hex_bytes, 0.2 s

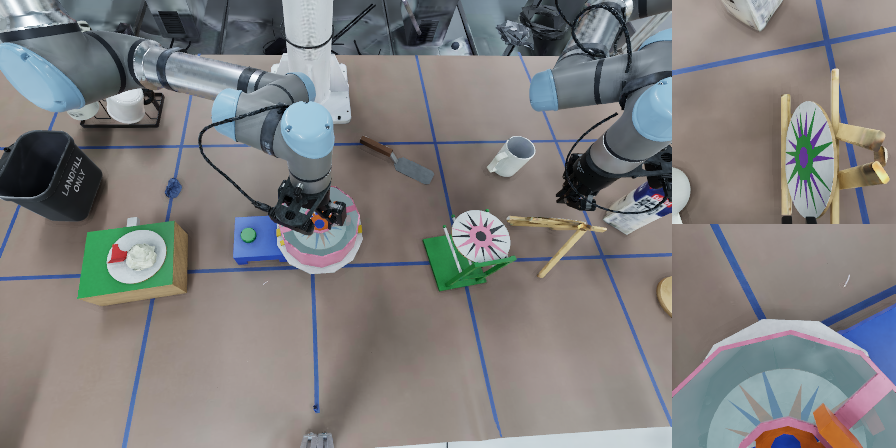R -24 677 322, 0 100 0, -92 0 39, 87. L 543 618 361, 19 98 8, -11 10 -99, 12. Camera 823, 4 91 42, 100 -4 0

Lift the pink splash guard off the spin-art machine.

8218227EA8017FF6E301D800800800800800800DB0
